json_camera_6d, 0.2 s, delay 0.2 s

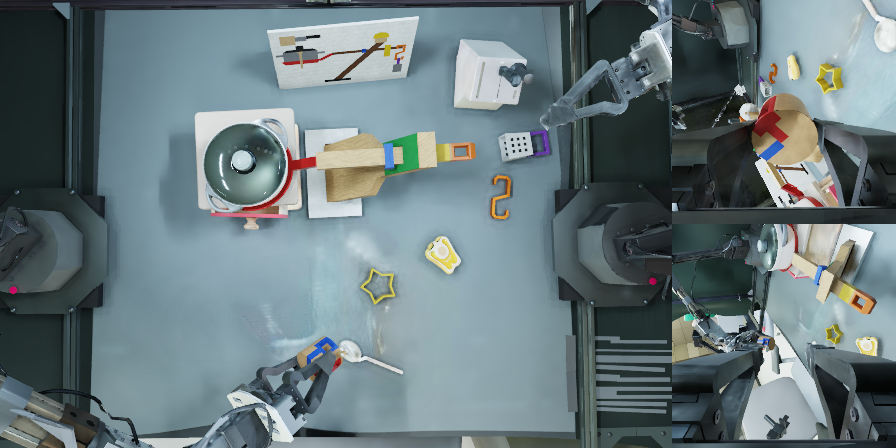R 233 -113 537, -81 35 48, 45 -15 88, 34. L -23 177 650, 71 -43 55, -53 19 83, 45. Camera 848, 1 -5 -100
{"right": {"position": [0.233, -0.113, 0.537], "rotation": [-0.382, -0.923, 0.036, 0.452, -0.153, 0.879], "gripper": 0.034}, "left": {"position": [-0.023, 0.177, 0.650], "rotation": [0.461, 0.882, 0.095, -0.528, 0.187, 0.828], "gripper": 0.045}}

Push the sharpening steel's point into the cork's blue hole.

{"right": {"position": [0.246, -0.124, 0.535], "rotation": [-0.300, -0.951, 0.074, 0.511, -0.094, 0.854], "gripper": 0.034}, "left": {"position": [-0.023, 0.178, 0.650], "rotation": [0.463, 0.882, 0.092, -0.528, 0.191, 0.828], "gripper": 0.000}}
